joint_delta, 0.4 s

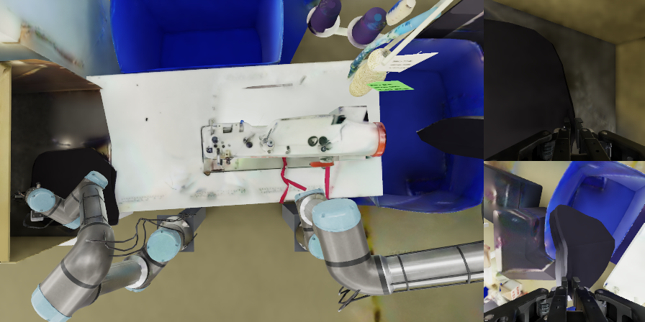R joints 15 -93 75 -97 -68 -93, 365 -770 536, 45 -27 -85, -28 86 -43, 9. L joints 138 -76 130 -175 -66 56, 181 866 110, 1 61 -79, 1 79 61, 9. Camera 293 3 1459, 2 0 -100, 0 -100 0

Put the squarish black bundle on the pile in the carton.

R499498498505503495491 L500500500500500500519
